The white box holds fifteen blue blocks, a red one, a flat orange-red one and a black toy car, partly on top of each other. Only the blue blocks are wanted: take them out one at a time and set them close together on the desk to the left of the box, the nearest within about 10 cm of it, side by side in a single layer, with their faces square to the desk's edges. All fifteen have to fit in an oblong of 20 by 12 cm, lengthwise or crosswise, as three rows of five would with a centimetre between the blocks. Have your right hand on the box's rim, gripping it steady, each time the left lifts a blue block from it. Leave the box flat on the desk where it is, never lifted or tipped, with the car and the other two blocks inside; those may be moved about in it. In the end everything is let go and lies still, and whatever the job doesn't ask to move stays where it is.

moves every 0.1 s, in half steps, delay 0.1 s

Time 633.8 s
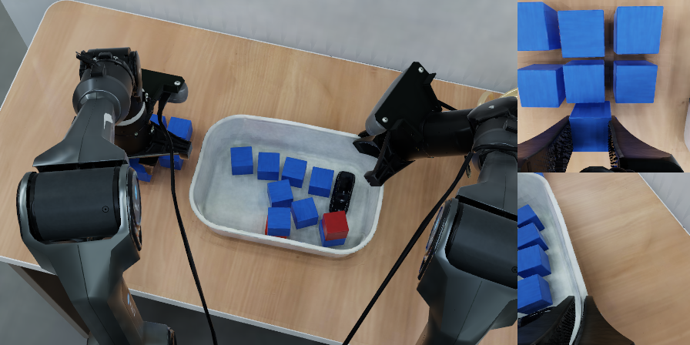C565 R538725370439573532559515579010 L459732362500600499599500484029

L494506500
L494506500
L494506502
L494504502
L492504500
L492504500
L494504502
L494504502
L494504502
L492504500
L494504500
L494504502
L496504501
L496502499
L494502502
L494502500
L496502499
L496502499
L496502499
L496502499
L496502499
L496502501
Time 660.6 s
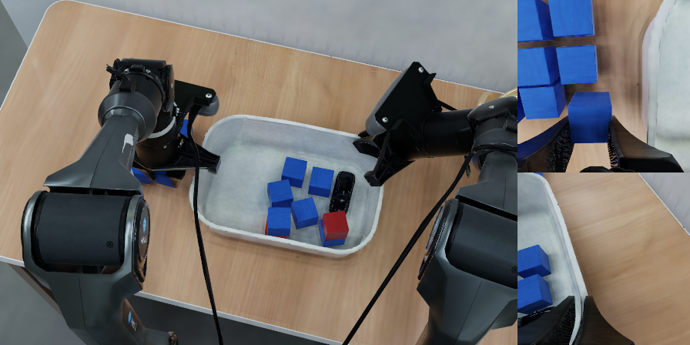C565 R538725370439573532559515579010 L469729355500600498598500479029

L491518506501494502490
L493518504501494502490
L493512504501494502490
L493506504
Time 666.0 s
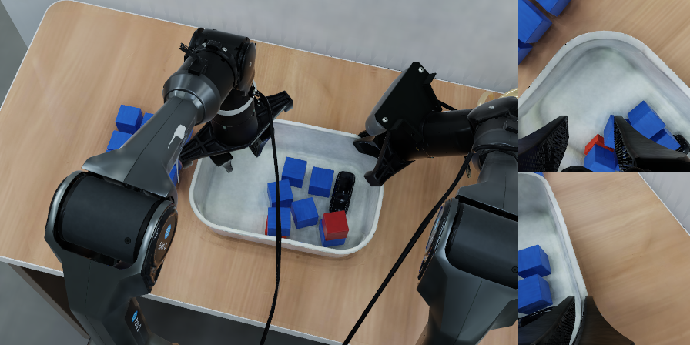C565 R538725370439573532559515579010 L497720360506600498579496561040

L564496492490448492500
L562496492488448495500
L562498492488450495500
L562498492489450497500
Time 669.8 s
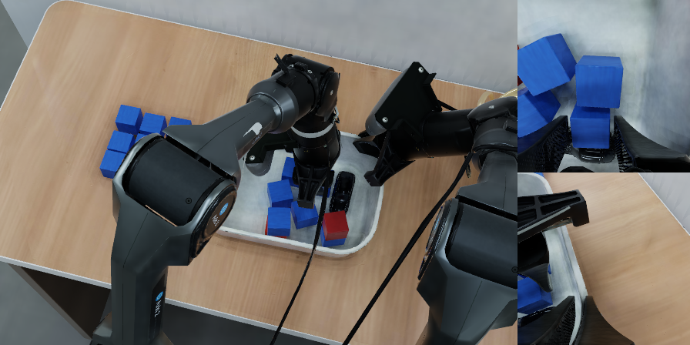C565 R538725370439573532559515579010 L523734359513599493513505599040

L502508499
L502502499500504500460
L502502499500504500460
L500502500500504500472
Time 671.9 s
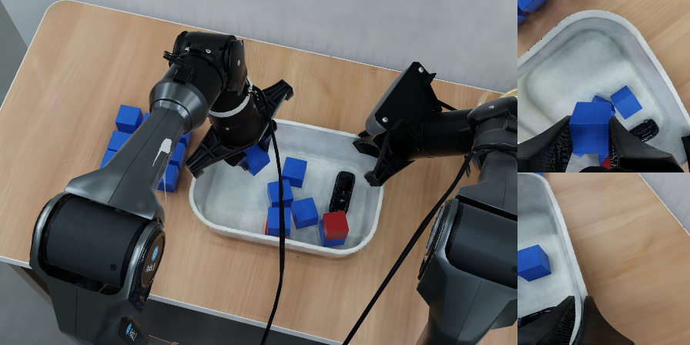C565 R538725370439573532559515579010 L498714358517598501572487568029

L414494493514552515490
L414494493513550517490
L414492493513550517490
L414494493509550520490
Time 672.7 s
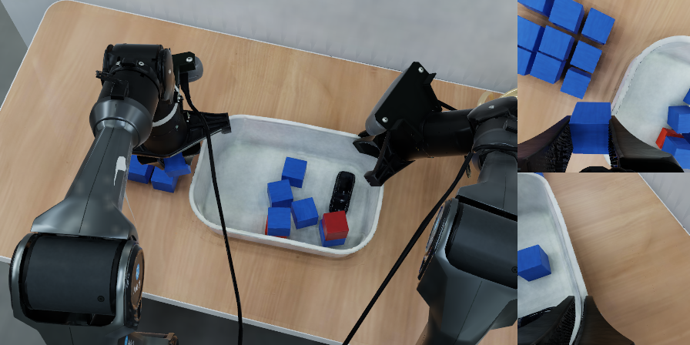C565 R538725370439573532559515579010 L472714356504600506597495522029

L421524491493550520490
L432542491490546517490
L443552494489540513490
L458546498492530510490
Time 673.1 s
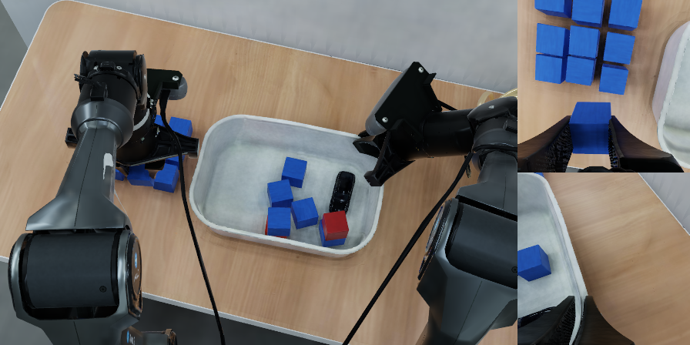C565 R538725370439573532559515579010 L461719353497600501600503497029

L471542501491520506490
L480538501488514503490
L484534502486510502490
L486530502488508501490
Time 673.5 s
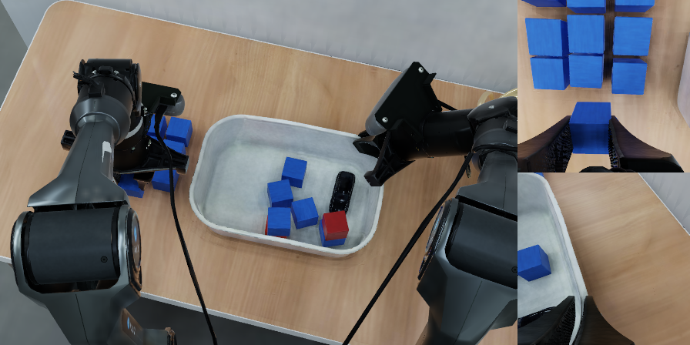C565 R538725370439573532559515579010 L458726352495600495599504486029

L488522503490506501490
L489516505490504501490
L489514507490504501490
L491514506487504499490
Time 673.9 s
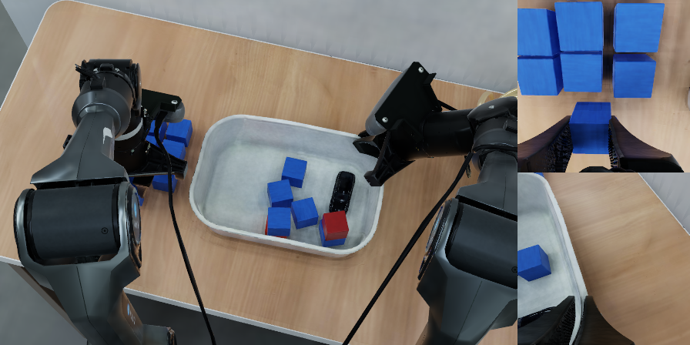C565 R538725370439573532559515579010 L457731352495599489599503484029

L493514504487504499490
L492510500490502501490
L493504498494502500490
L493498498
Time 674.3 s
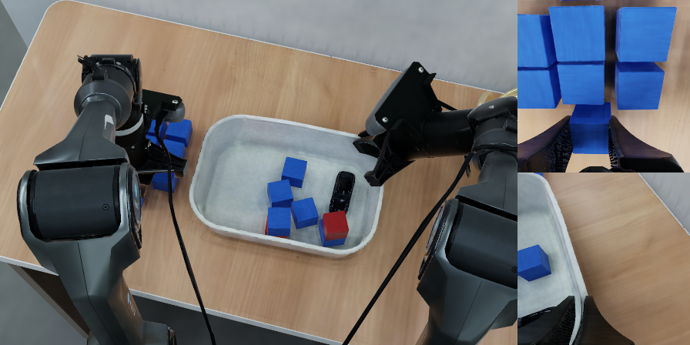C565 R538725370439573532559515579010 L457733353496599484599502483029

L494496500
L494496500
L494496500
L494496500
L494496500
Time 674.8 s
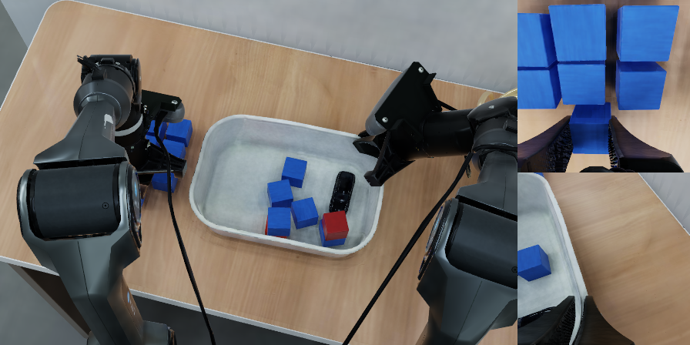C565 R538725370439573532559515579010 L457733353496599484599501483029

L496496499
L496498499
hold
hold
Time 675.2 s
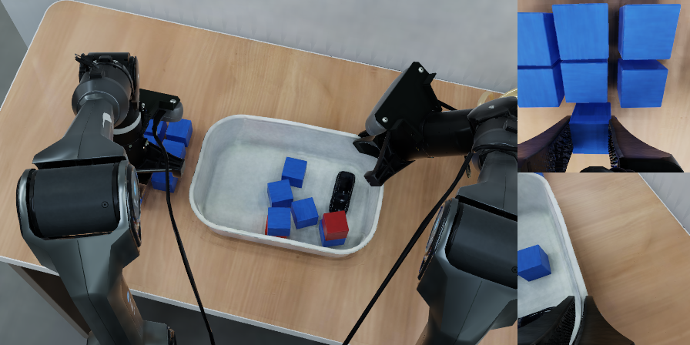C565 R538725370439573532559515579010 L456733352496598483599501483029

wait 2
L501504504
L502510508
L502514508
L500516506
L500510506502500501514
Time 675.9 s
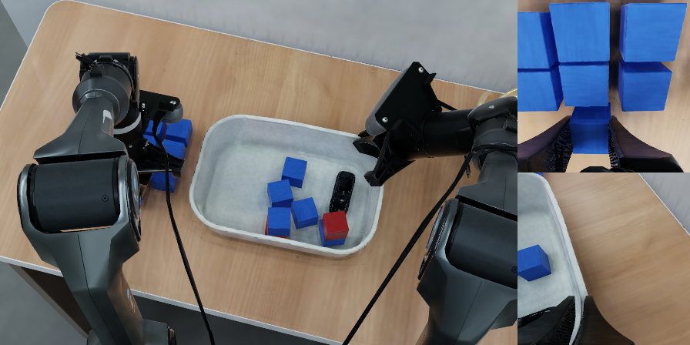C565 R538725370439573532559515579010 L456734352496598481598500483029

L500506506502500501509
L501504504502500501507
L501504504
L502504506
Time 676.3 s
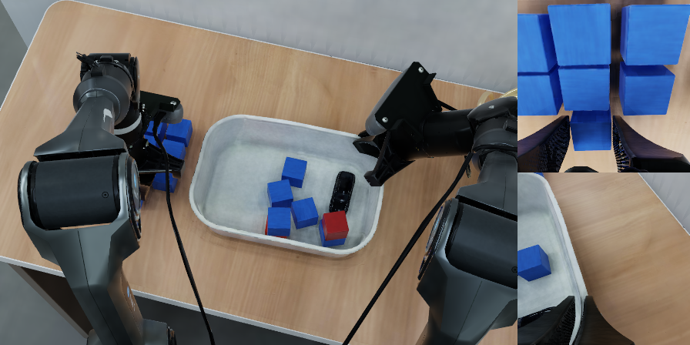C565 R538725370439573532559515579010 L456735353496598481598501483038

L502504506
L502482506509500502500
L502458506515500502500
L517436508519500501500
L531420507519500501500
L556432508518500499508
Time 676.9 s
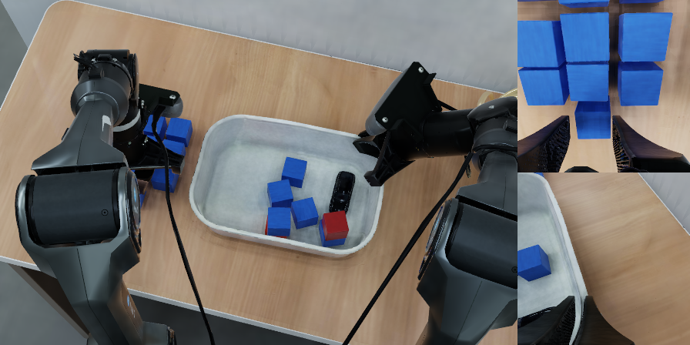C565 R538725370439573532559515579010 L457729354495599487598502482038

L575446510518498497508
L579460509517498495500
L585472509513496493500
L589480510510496491500
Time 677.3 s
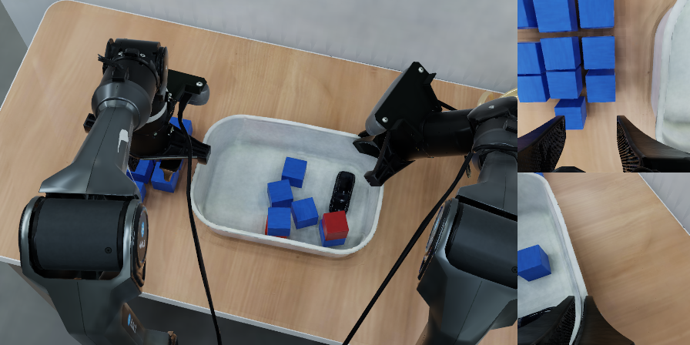C565 R538725370439573532559515579010 L467722355495600495598504480045

L596484510508496492500
L568488507505496495500
L568492507503496495500
L576498505501496496500
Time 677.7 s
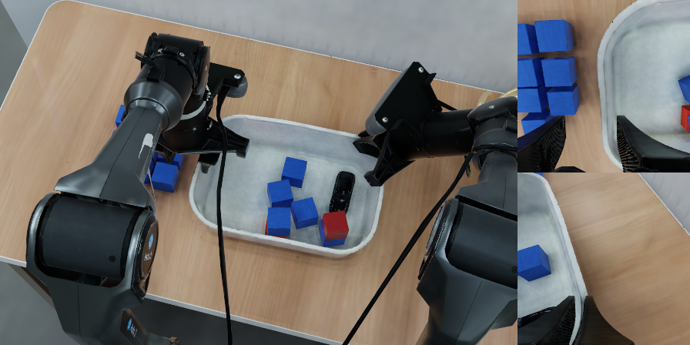C565 R538725370439573532559515579010 L479719357497600499598503481045

L591500508503496495500
L597500508503496495500
L597502508503496495500
L597502508503496495500
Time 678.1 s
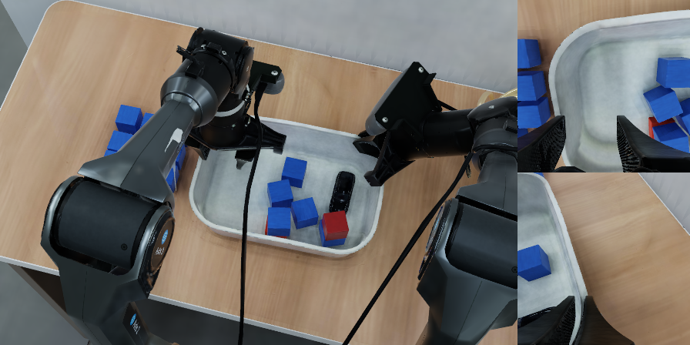C565 R538725370439573532559515579010 L492719359498600500598502480045

L567502505501496496500
L563506504
L561510505
L565512502
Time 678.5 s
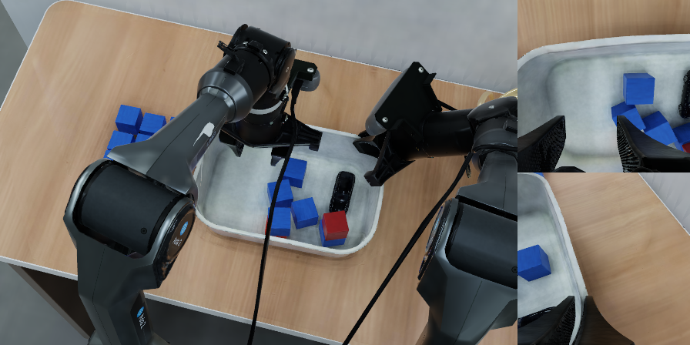C565 R538725370439573532559515579010 L503720360499600501598502481045

L558510501
L546508501
L533510502500496500500
L527514499
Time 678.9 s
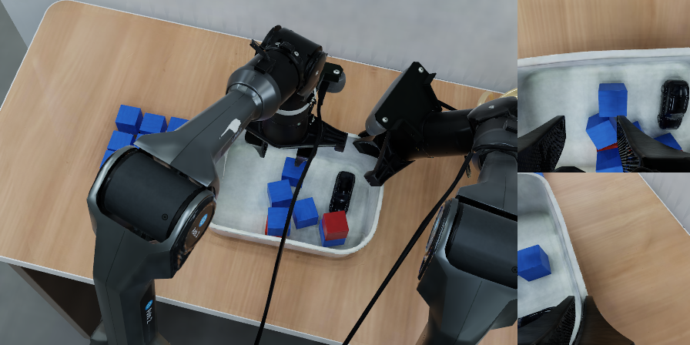C565 R538725370439573532559515579010 L511722361498600501598502481045

L522516498
L519516501
L517514502499498498500
L519514503
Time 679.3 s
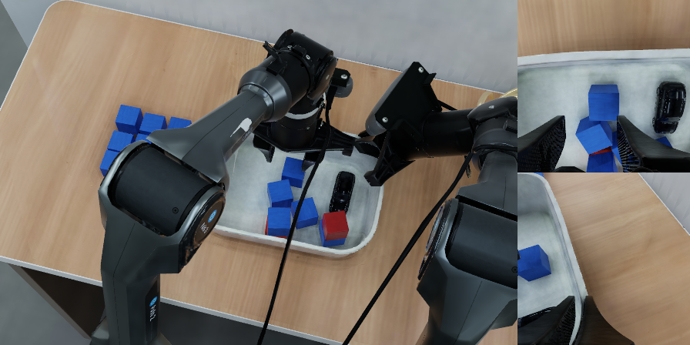C565 R538725370439573532559515579010 L513725360497600499598503481045

L522514505
L519508503
L516504504
L514500505
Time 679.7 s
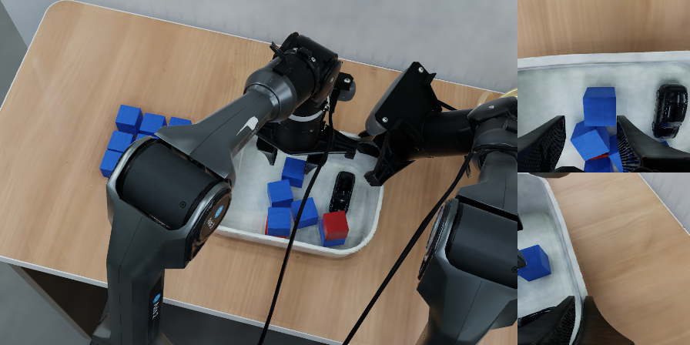C565 R538725370439573532559515579010 L514727360496600498598503481045

L513500503
L513500503
L513498503
L513500503
L513500503
L513498503
L511500503
L511498503
L513500503
L513500503
L511498503
L511500503
L513500503
L511498503
L511498503
L511500503
L513500503
L513500503
L513498503
L511498503
L511498503
L511500503
L513500503
L511500503
L514512505
L518524506
L516536506
L513544503
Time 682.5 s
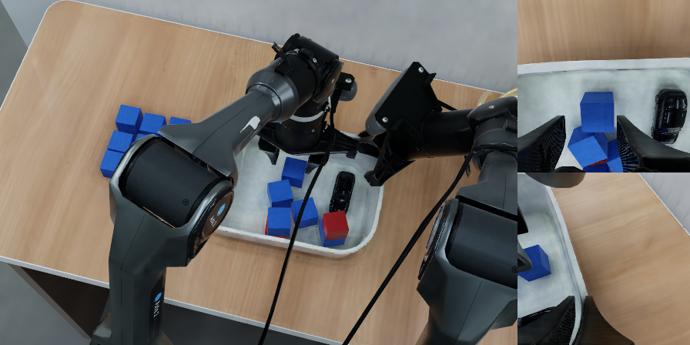C565 R538725370439573532559515579010 L515729361497600499598503481045

L510538497
L510530497
L510516497
L510510497
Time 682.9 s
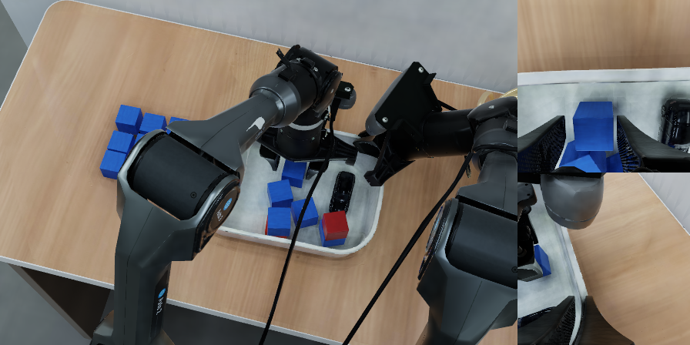C565 R538725370439573532559515579010 L515734361497600499598503481045

L508506498501498498460
L508504498501498498460
L508504498501498498469
L507504496501498498472
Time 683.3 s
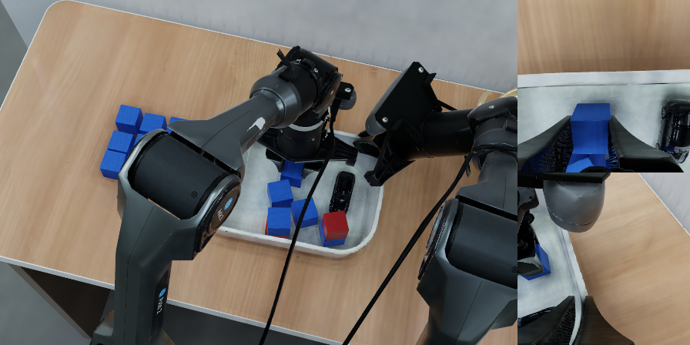C565 R538725370439573532559515579010 L515734361497600499598503481029

L507504496501498498472
L508504498501498498472
L505478497
L503452497503498497490
L501424498507498494490
L501402498510498491490
L476410496511498493490
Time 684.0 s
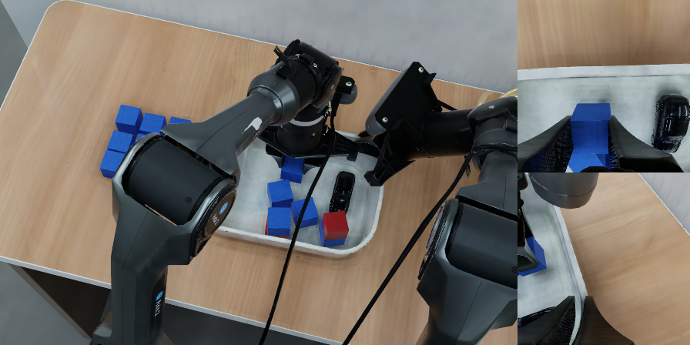C565 R538725370439573532559515579010 L515729361498600500598502481029

L449426495509498494490
L455454495507498496490
L440474493
L431484489
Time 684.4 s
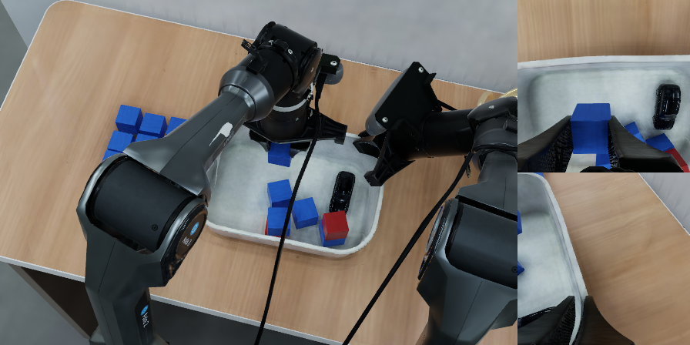C565 R538725370439573532559515579010 L509718361501600505599500483029

L415486489
L436486494
L438488493500502500490
L432492491
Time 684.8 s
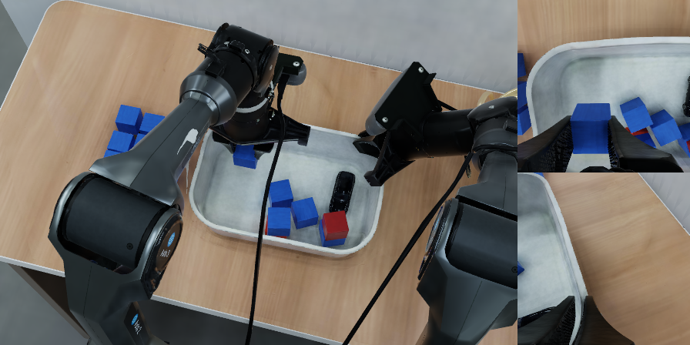C565 R538725370439573532559515579010 L497717360500600505599500484029

L418494488501502502490
L437494489
L440494491
L432494491501502502490
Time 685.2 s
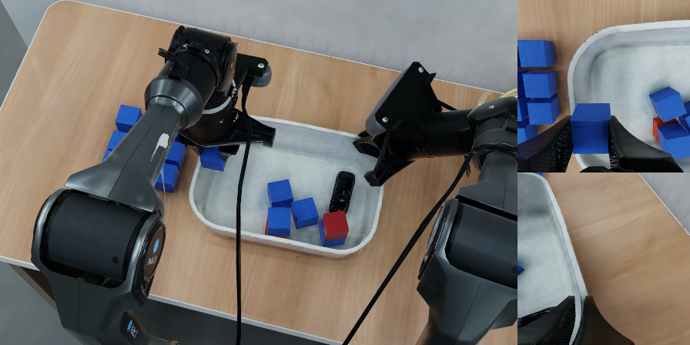C565 R538725370439573532559515579010 L486716359500600504599501484029

L415494491
L436494492
L436494492
L430494491
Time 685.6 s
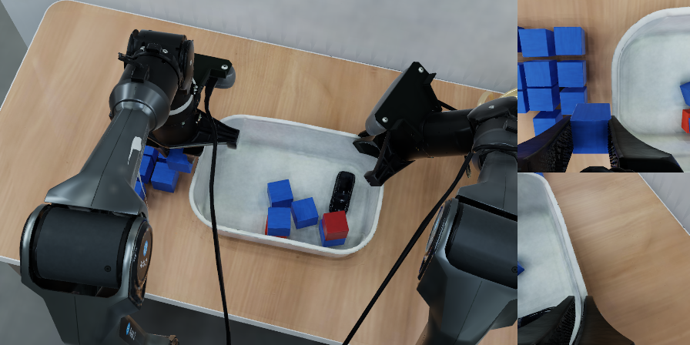C565 R538725370439573532559515579010 L475716358500600503599501484029

L415496491501502502490
L438496491
L440502491498502501490
L433510488
